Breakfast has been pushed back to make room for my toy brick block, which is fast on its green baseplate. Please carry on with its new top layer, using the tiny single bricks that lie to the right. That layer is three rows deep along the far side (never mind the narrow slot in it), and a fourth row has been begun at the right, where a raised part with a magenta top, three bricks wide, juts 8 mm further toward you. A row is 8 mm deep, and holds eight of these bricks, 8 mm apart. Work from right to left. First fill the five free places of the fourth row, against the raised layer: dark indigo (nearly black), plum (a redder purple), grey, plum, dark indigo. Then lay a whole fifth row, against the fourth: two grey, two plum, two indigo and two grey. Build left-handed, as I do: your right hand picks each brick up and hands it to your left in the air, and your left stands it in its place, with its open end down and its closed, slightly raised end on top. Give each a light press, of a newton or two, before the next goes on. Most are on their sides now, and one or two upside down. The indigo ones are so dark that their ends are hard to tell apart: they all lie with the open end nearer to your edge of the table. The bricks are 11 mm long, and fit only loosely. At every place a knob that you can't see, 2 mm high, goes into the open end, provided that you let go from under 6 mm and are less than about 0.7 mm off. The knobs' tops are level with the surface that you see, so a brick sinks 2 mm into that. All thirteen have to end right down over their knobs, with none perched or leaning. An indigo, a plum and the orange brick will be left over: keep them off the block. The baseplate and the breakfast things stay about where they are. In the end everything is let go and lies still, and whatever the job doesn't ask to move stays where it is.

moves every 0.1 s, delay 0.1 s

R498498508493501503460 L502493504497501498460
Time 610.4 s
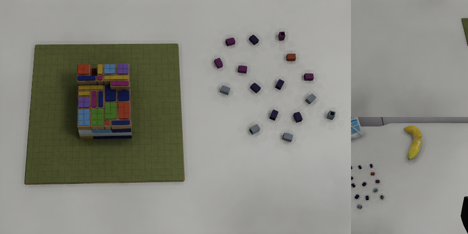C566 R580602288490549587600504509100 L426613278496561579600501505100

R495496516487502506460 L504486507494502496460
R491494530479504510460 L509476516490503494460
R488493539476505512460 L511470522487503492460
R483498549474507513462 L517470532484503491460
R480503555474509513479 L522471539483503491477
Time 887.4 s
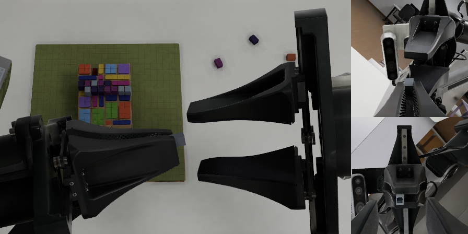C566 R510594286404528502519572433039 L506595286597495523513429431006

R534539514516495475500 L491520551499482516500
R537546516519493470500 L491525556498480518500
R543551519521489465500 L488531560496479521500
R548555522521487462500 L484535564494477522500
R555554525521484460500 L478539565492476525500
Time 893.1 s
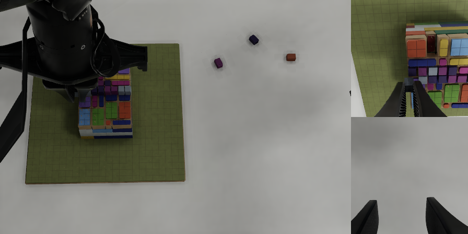C566 R565635316493597523596500527039 L480656325499600497600501504006

L502500503
L501500502
hold
hold
hold
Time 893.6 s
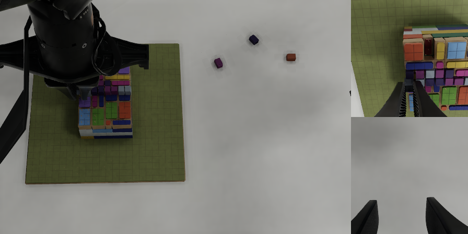C566 R565635316493597523596500527039 L480656325500600497600500504006

hold
L501500500
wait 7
L500500500500500500514
L500500500500500500508
hold
hold
hold
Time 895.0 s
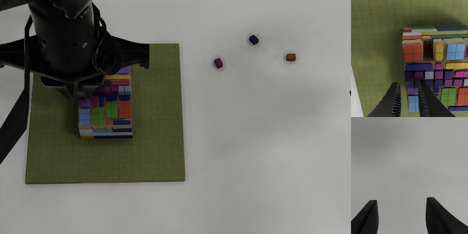C566 R565635316493597523596500527039 L481656325500600498600500504014

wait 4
L500498500
L500496500
L495494497
L489492493
L486492491
L485494490
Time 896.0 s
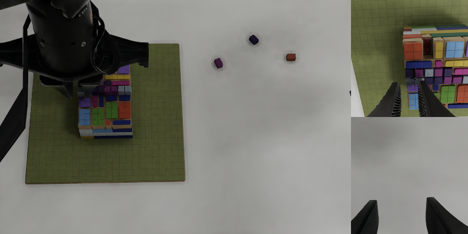C566 R565635316493597523596500527039 L480655325500600498600500504014

L489498494
L495501498
L498502501
L500503501
L500504501
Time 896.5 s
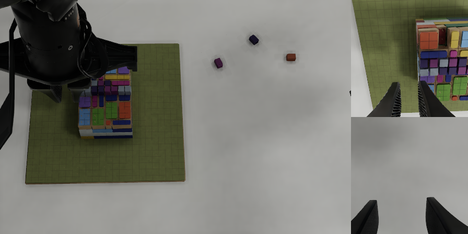C566 R565635316493597523596500527039 L477654324500600498600500504014

L500504501
L499503501
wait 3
L500502501
L501503502
L502504502
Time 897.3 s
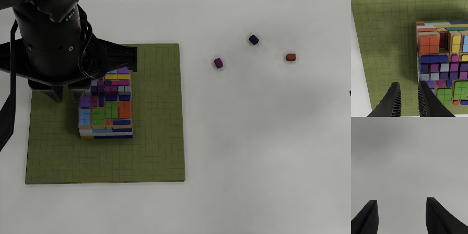C566 R565635316493597523596500527039 L477655324500600498600500504014

L502503502
L501503501
L501503501
L501504500
L500505500
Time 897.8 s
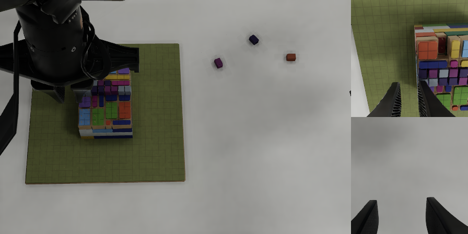C566 R565635316493597523596500527039 L478657325500600498600500504014

L500505499
L500505499
L500505499
L499505499
L500502499
L499500498
L499497499
L500494499
L499491498
L499488498
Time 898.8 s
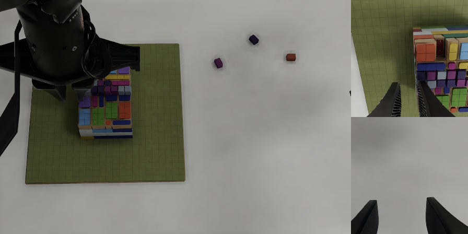C566 R565635316493597523596500527039 L478656325501600498600499504014

L499489499
L499490499
L500491499
L500492499
L500492499
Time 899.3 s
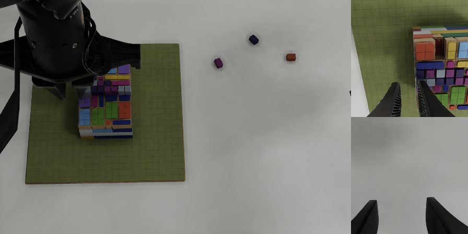C566 R565635316493597523596500527039 L478656325500600498600500504014

L499492499
L499494499
L500496499
hold
hold
